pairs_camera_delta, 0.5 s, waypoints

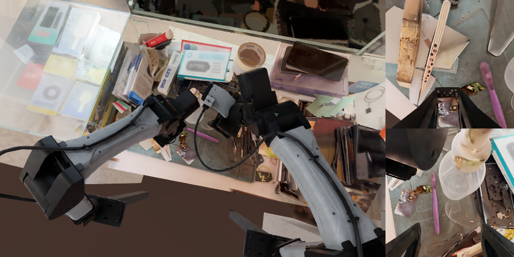R 69 -40 617, -47 -6 88, 47 -86 19, 65. L -81 18 723, -6 21 98, 72 -67 18, 24. Camera 776, 0 -25 -97

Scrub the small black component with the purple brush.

R: position x=-8 y=-40 z=-32 rotation rx=-0.3 ry=-5.9 rz=-2.7 grip=+1 | L: position x=+20 y=+30 z=-3 rotation rx=+1.7 ry=-1.7 rz=+0.0 grip=-6
